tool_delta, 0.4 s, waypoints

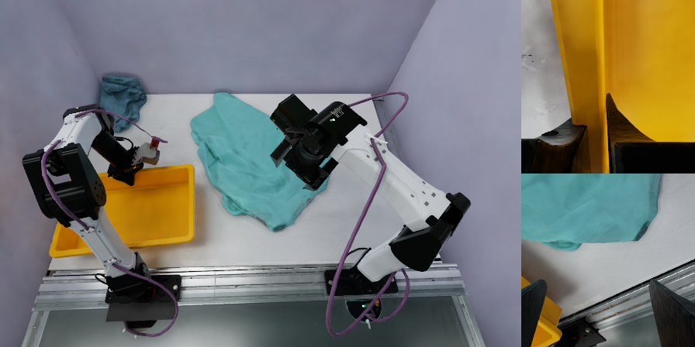R 91 611 356, 2 94 34, 77 21 -61, 83. L -392 772 416, 35 93 -15, 12 -20 -97, 5. Camera 853, 1 86 50, 100 -1 0

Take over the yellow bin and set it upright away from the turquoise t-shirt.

R495512506496496497501 L485488541499500510495
